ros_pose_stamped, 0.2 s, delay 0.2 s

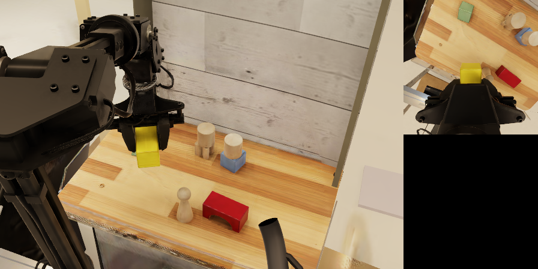R 241 56 138, 1 0 -100, 46 -89 0, 29. Camera -179 -181 599, 68 26 -69, 35 -94 0
pose: {position: {x: 0.2414, y: 0.0560, z: 0.1383}, orientation: {x: 0.971, y: 0.239, z: 0.004, w: 0.001}}
gripper: {position: 0.0288}

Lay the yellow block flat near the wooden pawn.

pose: {position: {x: 0.2378, y: 0.0845, z: 0.0503}, orientation: {x: 0.971, y: 0.239, z: -0.005, w: -0.003}}
gripper: {position: 0.0000}
